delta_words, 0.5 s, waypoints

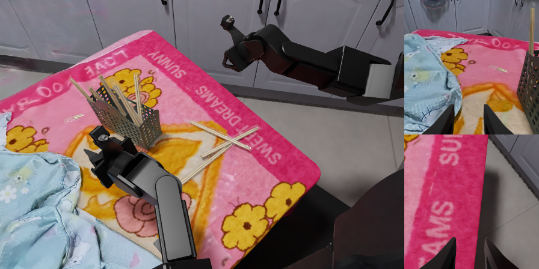R 77 612 688, -46 78 43, 68 -1 73, 25. L -248 585 370, -79 24 56, 58 0 82, 25. Camera 739, 0 82 57, 100 0 0

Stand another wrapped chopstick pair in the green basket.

R left 35 down 4 near 50 tipnear 5 ccw 3 tipright 6 open 6 L left 37 down 4 near 31 tipnear 5 ccw 2 tipright 5 open 1
